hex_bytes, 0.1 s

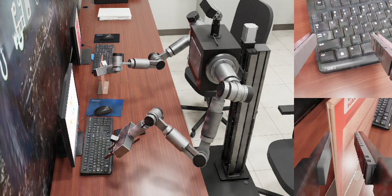R -290 1102 1927, -41 46 79, 88 -1 47, 20. L -184 1162 1237, -64 75 15, 20 -4 98, 53. Camera 1272, 0 56 83, 100 0 0

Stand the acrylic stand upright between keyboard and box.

800800800800800800D198008008008008008006E2
